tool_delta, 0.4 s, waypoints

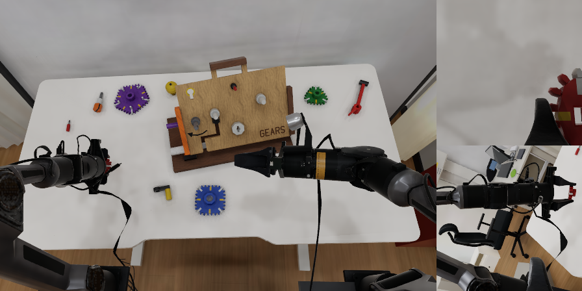R 18 553 220, -97 20 15, 24 89 39, 39. L -378 789 304, -8 92 38, 5 -37 93, 43. Camera 873, -5 91 41, 100 6 0

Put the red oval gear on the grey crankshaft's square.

R500500500500500500501 L363552435484445495457
